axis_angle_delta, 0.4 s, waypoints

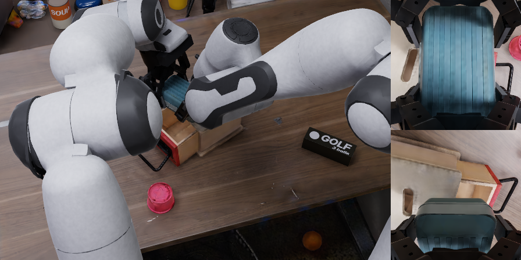R 534 -15 179, 28 20 -94, -57 82 0, 85. L 586 20 179, -28 -19 -94, -57 82 0, 74. Camera -278 229 1212, 58 -18 -80, -29 -96 0

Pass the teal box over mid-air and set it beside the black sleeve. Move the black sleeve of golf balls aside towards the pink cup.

right position: 0.0 -0.1 0.0; rotation: 0.28 0.33 -0.90 0.2; gripper: 4.1
left position: 0.0 0.0 0.0; rotation: -0.93 0.05 0.37 0.1; gripper: 3.5
